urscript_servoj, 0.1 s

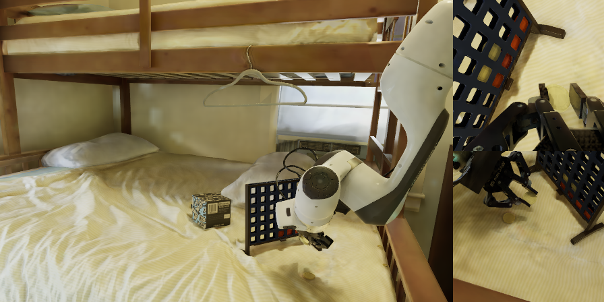R joints -8 22 6 -131 -94 142 -7, 567 -111 169, 38 -59 -71, -91 -12 -39, 30. Camera 189 596 572, 71 -68 -19, -69 -72 4
servoj([-0.1417, 0.3757, 0.0985, -2.2856, -1.6418, 2.4836, -0.1248])
rq_move(169)

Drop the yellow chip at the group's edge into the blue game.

servoj([-0.1863, 0.2723, 0.1013, -2.3032, -1.4620, 2.5238, -0.0824])
rq_move(255)
